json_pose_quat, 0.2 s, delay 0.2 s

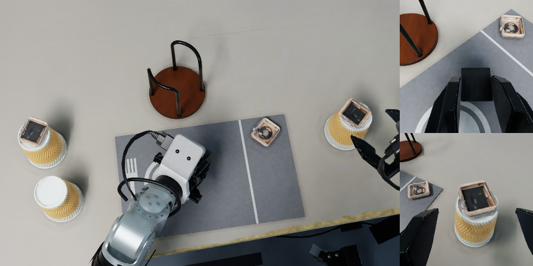R 320 -275 113, 77 45 -45, 50 -87 -1, 71. L 318 7 57, 62 -51 -60, -63 -77 1, 29. Camera 73 32 938, 31 -3 -95, -11 -99 0
{"right": {"position": [0.320, -0.275, 0.113], "rotation": [0.139, -0.823, -0.219, -0.506], "gripper": 0.071}, "left": {"position": [0.318, 0.007, 0.057], "rotation": [0.157, 0.842, -0.298, 0.421], "gripper": 0.029}}

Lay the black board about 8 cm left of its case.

{"right": {"position": [0.320, -0.274, 0.113], "gripper": 0.070}, "left": {"position": [0.356, -0.037, 0.020], "rotation": [0.144, 0.851, -0.299, 0.407], "gripper": 0.000}}
